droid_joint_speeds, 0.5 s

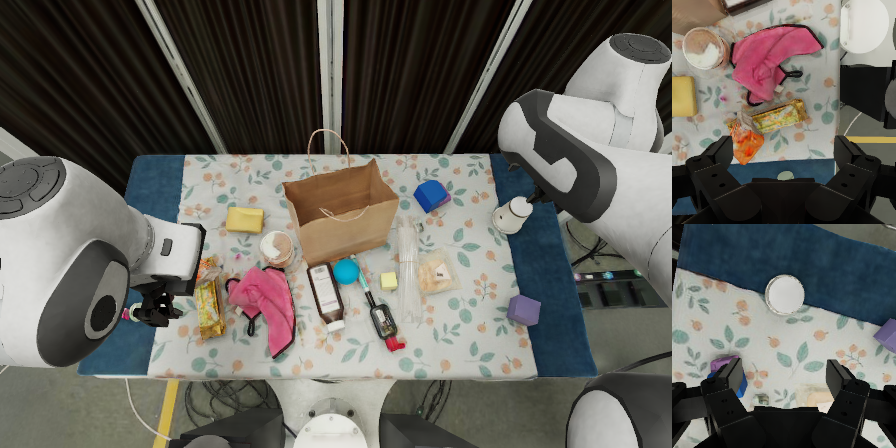R joints -6 12 -6 -113 0 125 14, 580 -380 227, -1 -3 -100, -95 -32 2, 70. L joints -1 -41 0 -155 0 113 45, 325 247 298, -2 0 -100, -100 0 2, 85. Camera 198 -21 880, 39 3 -92, 4 -100 -1

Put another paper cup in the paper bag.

[-0.12, 0.32, 0.01, 0.03, 0.06, 0.29, -0.15, 0.17, 0.00, 0.00, 0.00, 0.00, 0.00, 0.00, 0.00, 0.00]
